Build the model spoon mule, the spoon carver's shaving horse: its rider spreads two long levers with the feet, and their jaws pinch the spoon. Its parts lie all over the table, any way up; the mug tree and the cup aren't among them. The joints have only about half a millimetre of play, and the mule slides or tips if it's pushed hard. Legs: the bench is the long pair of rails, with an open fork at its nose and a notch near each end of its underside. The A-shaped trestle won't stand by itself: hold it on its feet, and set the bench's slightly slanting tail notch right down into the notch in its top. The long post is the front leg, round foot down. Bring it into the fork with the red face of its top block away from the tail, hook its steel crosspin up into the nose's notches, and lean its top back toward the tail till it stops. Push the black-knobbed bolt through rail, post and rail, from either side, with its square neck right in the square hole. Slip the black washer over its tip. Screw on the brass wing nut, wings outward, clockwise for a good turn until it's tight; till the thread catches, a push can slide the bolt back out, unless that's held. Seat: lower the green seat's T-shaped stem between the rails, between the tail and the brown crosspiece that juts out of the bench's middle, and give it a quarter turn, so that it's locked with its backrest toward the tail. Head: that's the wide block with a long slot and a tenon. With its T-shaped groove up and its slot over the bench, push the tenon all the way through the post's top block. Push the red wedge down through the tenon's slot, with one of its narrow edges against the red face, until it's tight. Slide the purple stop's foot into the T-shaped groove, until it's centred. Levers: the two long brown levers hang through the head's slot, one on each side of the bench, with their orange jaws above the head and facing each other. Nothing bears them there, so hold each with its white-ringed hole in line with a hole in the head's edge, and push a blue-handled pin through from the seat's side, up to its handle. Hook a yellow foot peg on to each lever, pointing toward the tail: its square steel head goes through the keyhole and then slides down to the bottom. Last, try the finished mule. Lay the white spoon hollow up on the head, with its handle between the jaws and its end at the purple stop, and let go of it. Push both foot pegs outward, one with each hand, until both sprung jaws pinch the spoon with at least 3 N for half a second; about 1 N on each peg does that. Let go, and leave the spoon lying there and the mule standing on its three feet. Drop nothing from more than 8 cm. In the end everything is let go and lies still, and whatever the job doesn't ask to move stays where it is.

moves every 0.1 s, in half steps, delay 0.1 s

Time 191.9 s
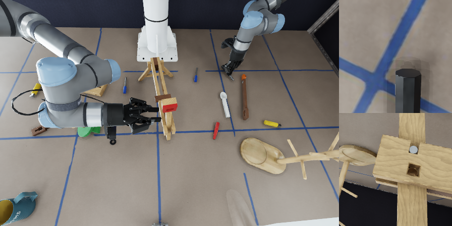C565 R501617302595527514480521596042 L605672398507599486586501550011

L502480501
L502480501
L502482501
L502482501
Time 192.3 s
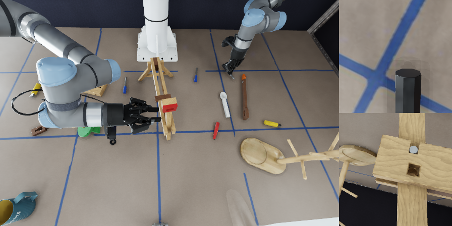C565 R501617302595527514480521596042 L605670398507599486586501550011

L502482501
L502486501
L502486501
L502488501
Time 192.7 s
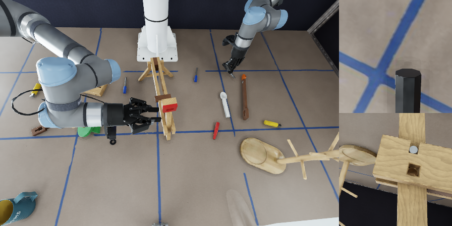C565 R501617302595527514480521596042 L605668398507599486586501550011

L502488501
L502488501
L502488501
L502490501
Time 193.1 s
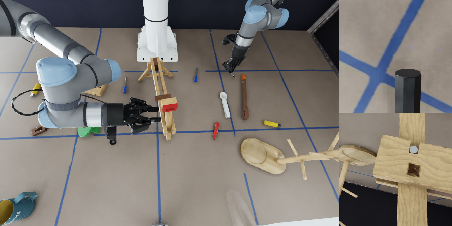C565 R501617302595527514480521596042 L605667398507599486586501550011

L502490501
L502492501
L504490501
L504490501
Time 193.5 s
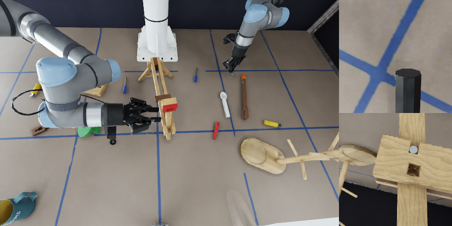C565 R501617302595527514480521596042 L605666398507599486586501550011

L504490501
L502490501
L502490501
L502492501
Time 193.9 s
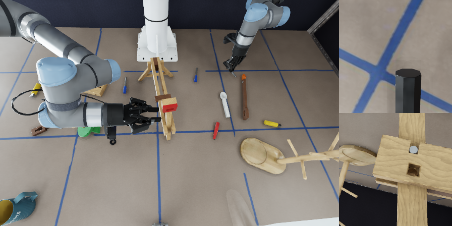C565 R501617302595527514480521596042 L605665398507599486586501550011

L502494499
L502496499
hold
hold
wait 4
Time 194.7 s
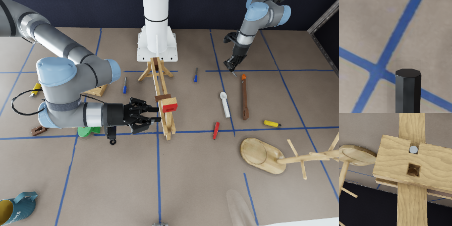C565 R501617302595527514480521596042 L605664398507599486586501550011

L493500498499494504490
L471496494500482515490
L441488484502466529490
L408478473507448544490
L378464463511436559490
L362448456516428568490
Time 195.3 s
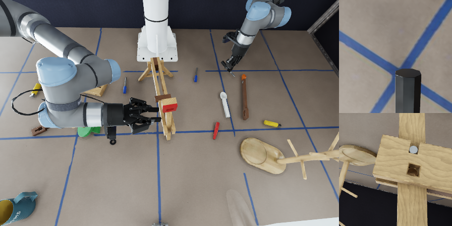C565 R501617302595527514480521596042 L599663396499599487579509561011

L356432451521428571490
L365424453523432570490
L383424458524444560490
L413438467520458546490
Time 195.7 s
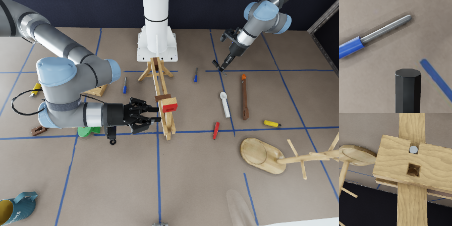C565 R501617302595527514480521596042 L583656391474596490553522582011

L441456478514474531490
L467474487508484519490
L481486493503492510490
L491494497502496506490
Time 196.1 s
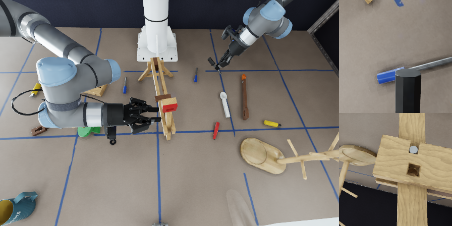C565 R501617302595527514480521596042 L575650388461592492537524590011

L493498498
L495500497
hold
hold
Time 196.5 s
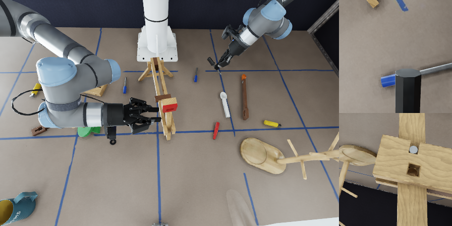C565 R501617302595527514480521596042 L574649388459591492536524590011

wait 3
L498500501
L486500496503496503490
L468498491505490511490
L445498483511484517490
L421494473516478526490
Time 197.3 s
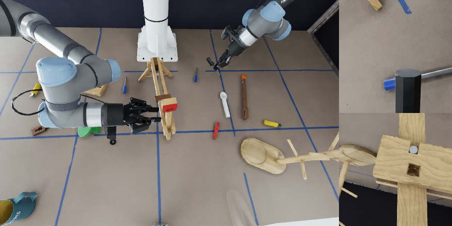C565 R501617302595527514480521596042 L572649387458590492534524591010

L399490468521474535490
L380482461527472540490
L365474454532470545490
L354464450538470549490
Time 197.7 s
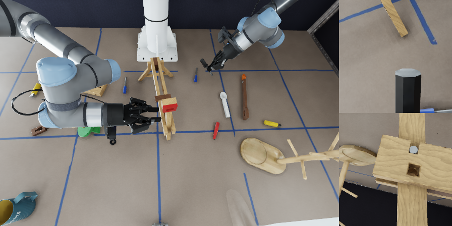C565 R501617302595527514480521596042 L561648383447585494521520596010

L345454448542470550490
L342444447546472551490
L342432447551476552490
L345424448554482549490
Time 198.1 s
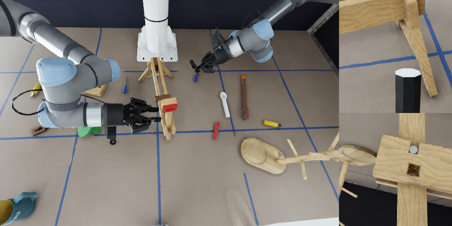C565 R501617302595527514480521596042 L542643377431572500506506600010

L352416452555486546490
L362410456556492542490
L373406459555496536490
L387406463551502531490
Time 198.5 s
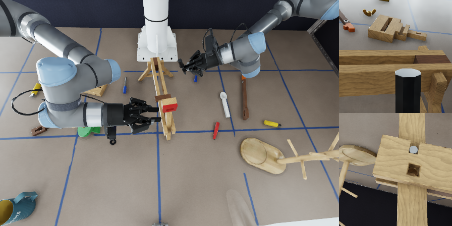C565 R501617302595527514480521596042 L524634371417556509500484599010

L398408466549504525490
L412412470544508520490
L426420474541508517490
L437428479535510513490
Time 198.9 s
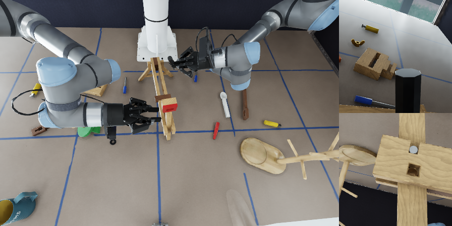C565 R501617302595527514480521596042 L512624367412544519503466594010

L451440481530510510490
L462452486523508506490
L474466489516506504490
L483478492509504502490
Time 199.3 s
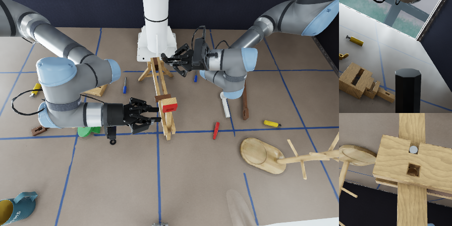C565 R501617302595527514480521596042 L504615365411535529510452587010

L491486497
L495492497
L499496498
hold
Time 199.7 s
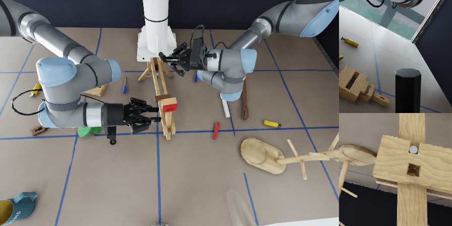C565 R501617302595527514480521596042 L503613364411534531511450586010

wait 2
R472460492
R416386485
R386348482
R397366485
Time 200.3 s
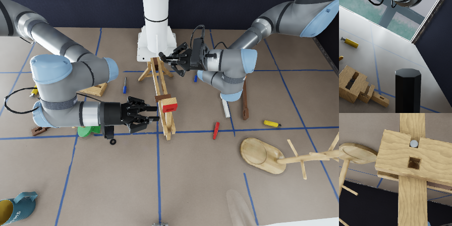C565 R497612302595527514480521596042 L503613364411534531511450586010

R426404491
R457446496
R479472498
R489486499
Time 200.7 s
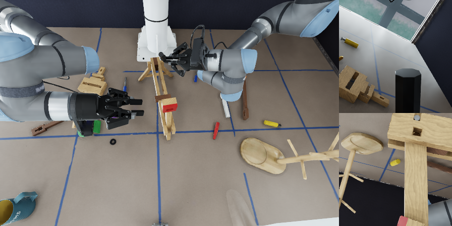C565 R488599300595527514480521596042 L503613364411534531511450586010

R494494500
R498496499
hold
hold
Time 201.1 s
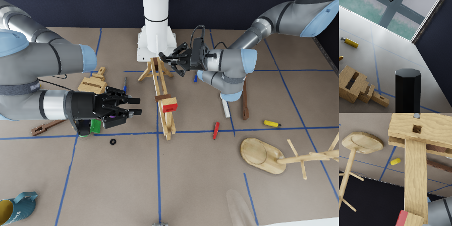C565 R486597300595527514480521596042 L503613364411534531511450586010

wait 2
R504500501499500498500
R516498504493498492500
R530490510484498482500
R550480521472496469500
R566470533460496456500
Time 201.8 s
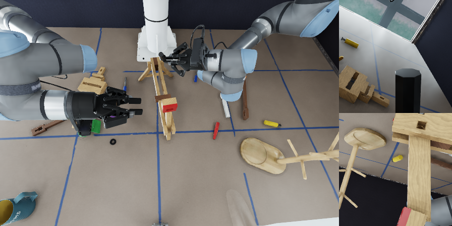C565 R488597300596524514480524595042 L503613364411534531511450586010

R576452546449498442500
R582434559442502430500
R579416575438506416500
R567396586437514406500
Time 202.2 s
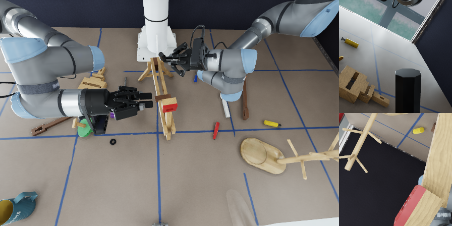C565 R497592304599505512487546588042 L503613364411534531511450586010

R548382598438522397500
R521370604443530392500
R490364607450540388500
R456366605462548386500
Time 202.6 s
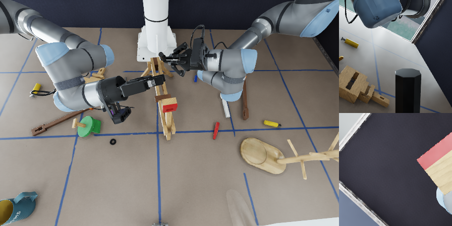C565 R504578315594467508518567572042 L503613364411534531511450586010

R422374596475556388500
R392392584491562392500
R366414569505566398500
R351440553518568407500
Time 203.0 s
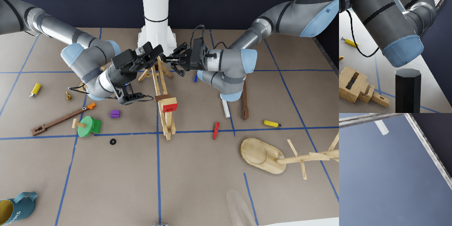C565 R499564326573432500557560556042 L503613364411534531511450586010

R342468537531566416500
R344496523541562427500
R352522513548556438500
R366540506552548449500
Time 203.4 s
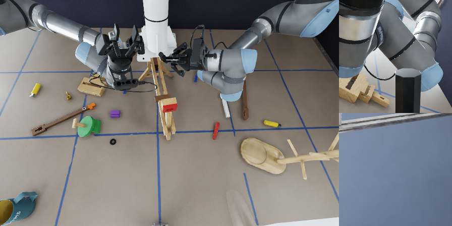C565 R479557332534409475590524536042 L503613364411534531511450586010

R385552501553540459500
R406556499549532469500
R427552499541524477500
R449542498531516485500
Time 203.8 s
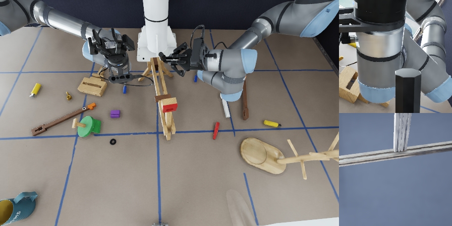C565 R464562332510413452598500522042 L503613364411534531511450586010

R468528499521510492500
R484516501511506495500
R492508500506502498500
R496504501
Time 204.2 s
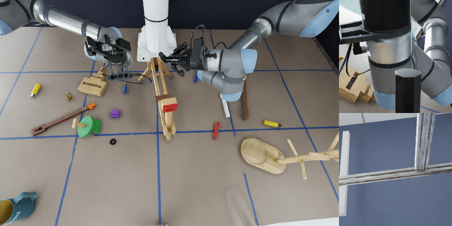C565 R459566332503418443598493516042 L503613364411534531511450586010

hold
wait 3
R498498501502500499500
R493498496505502496500
R484500488513506494500
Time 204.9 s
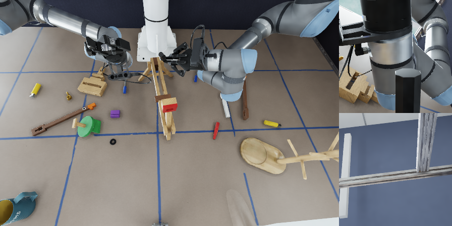C565 R459566332503419442598492516042 L503613364411534531511450586010

R475502478522510489500
R464506469531512486500
R458512463543514483500
R454522457553514482500
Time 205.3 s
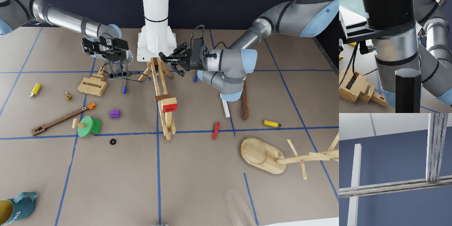C565 R456566330498424435599488511042 L503613364411534531511450586010

R454534457561512482500
R460548458570508481500
R470562463578504483500
R483574472585498485500
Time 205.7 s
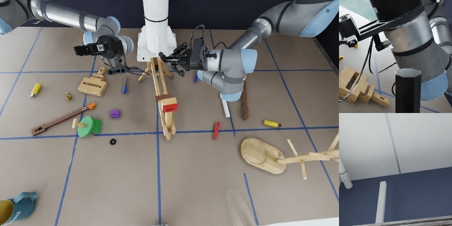C565 R450570325489442419598478502042 L503613364411534531511450586010

R502584485590490488500
R523590501593480489500
R546592522593470491500
R567590543592460493500
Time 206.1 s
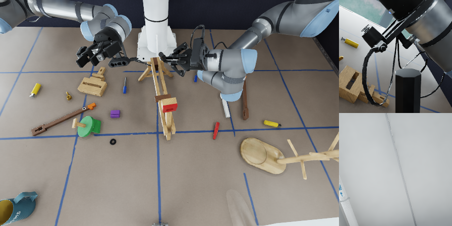C565 R449579322488476404596473495042 L503613364411534531511450586010

R586582566588452495500
R602570589582442496500
R612552609576436496500
R617534626568430497500
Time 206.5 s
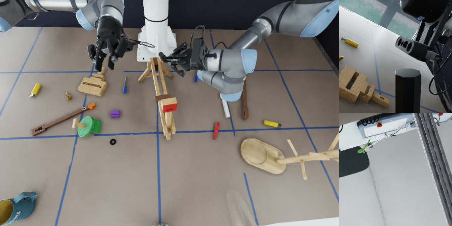C565 R458590328506514401596471502042 L503613364411534531511450586010

R618514638561428494500
R614496645552426493500
R605482648543428491500
R593470643535432492500
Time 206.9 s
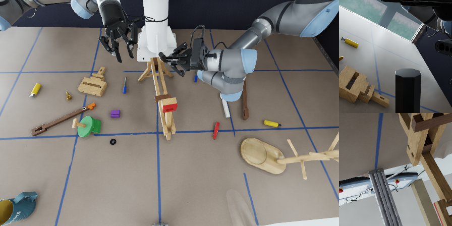C565 R472593344534539415592466521042 L503613364411534531511450586010

R580462635529438491500
R564460619522446491500
R550464598517456493500
R534472571511468495500
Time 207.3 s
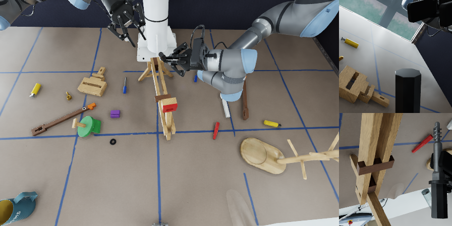C565 R482589360556548432582459539042 L503613364411534531511450586010

R522480546505480496500
R512488526503488497500
R506494513501494498500
R504496505
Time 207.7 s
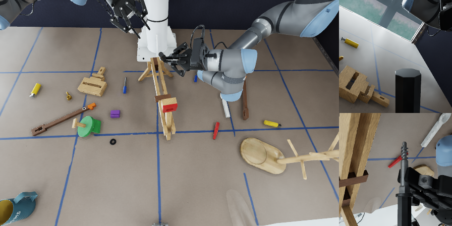C565 R486586367564549441577456546042 L503613364411534531511450586010

hold
hold
hold
hold
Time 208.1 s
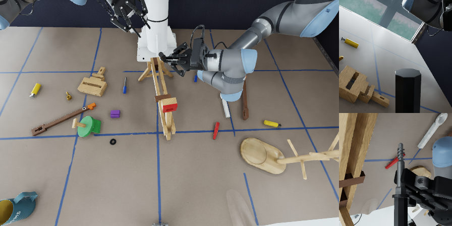C565 R486586368565549441576455547042 L503613364411534531511450586010

R521520485
R565564451
R608602414
R617608403498502499500
R594584418
R562554442
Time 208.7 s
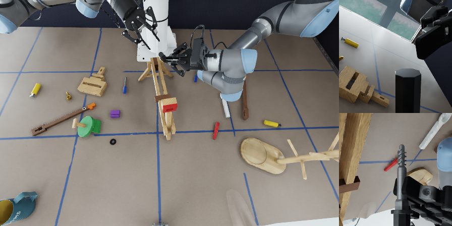C565 R496595360565548441576455547042 L503613364411534531511450586010

R534530467
R516516483
R508508491
R503504495
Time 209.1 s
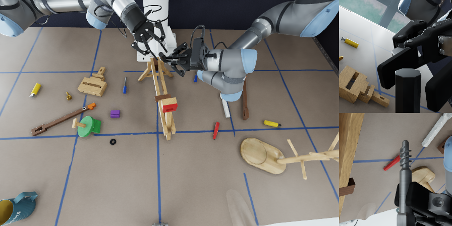C565 R502600355565547440576455547042 L503613364411534531511450586010

hold
hold
R497498503
R497498503
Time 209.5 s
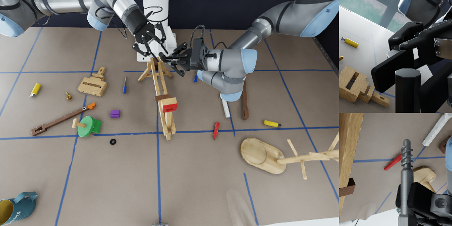C565 R503601354565547440576455547042 L503613364411534531511450586010

R497498503
R497498503
hold
hold
hold
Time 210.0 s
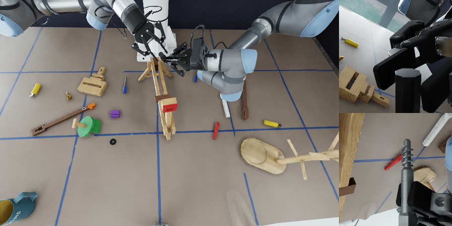C565 R502601355565547440576455547042 L503613364411534531511450586010

hold
R502500499500500500460
R502500499500500500460
R502500499500500500460
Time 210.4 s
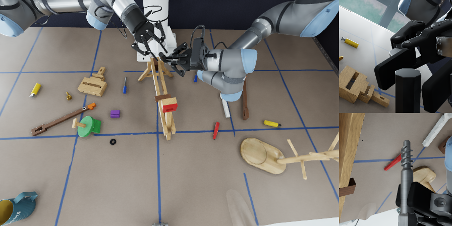C565 R502601355565547440576455547042 L503613364411534531511450586010

hold
R502500499500500500474
R500500500500500500481
R500500500500500500481
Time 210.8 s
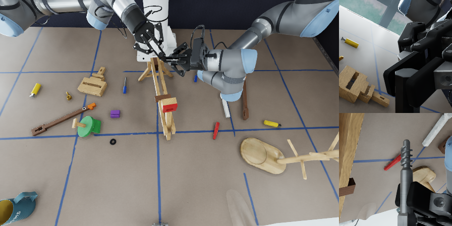C565 R502601355565547440576455547019 L503613364411534531511450586011

R500500500500500500481
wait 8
L498500501500500500520
L498500501500500500520
L498500501500500500520
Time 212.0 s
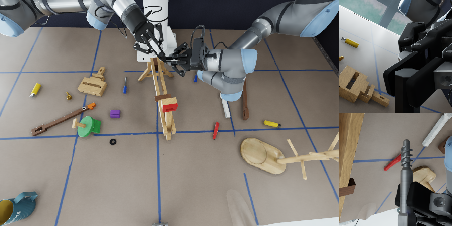C565 R502601355565547440576455547019 L503613364411534531511450586011

L498500501500500500520
L498500501500500500519
hold
hold
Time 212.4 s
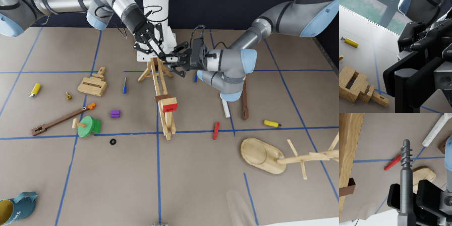C565 R502601355565547440576455547019 L503613364411534531511450586031

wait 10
L539484484
L613456458
L651444447
L636452453
L599466468
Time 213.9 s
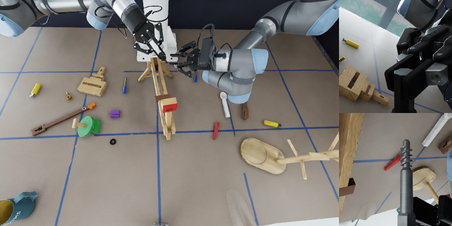C565 R502601355565547440576455547018 L512609361411534531511450586031

L559482482
L533492490
L517496495
L509498495
